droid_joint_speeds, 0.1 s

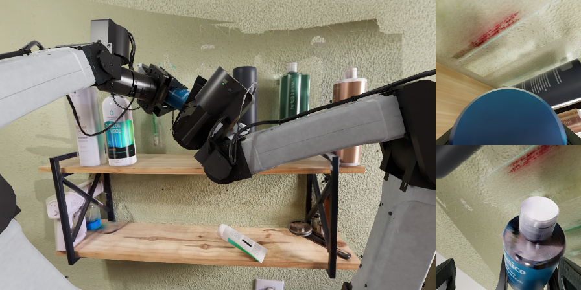R joints 73 81 63 61 67 80, 246 40 465, 96 0 26, 23 51 -83, 80. L joints -7 66 92 -36 31 -53, 313 105 489, 77 -61 -16, -22 -50 84, 57. Camera -234 5 444, 99 -1 -16, -1 -100 -2

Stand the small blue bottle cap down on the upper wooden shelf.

[-0.10, -0.42, -0.14, -0.69, 0.01, -0.05, 0.19, 0.01, 0.07, 0.07, -0.04, 0.04, 0.14, 0.58]
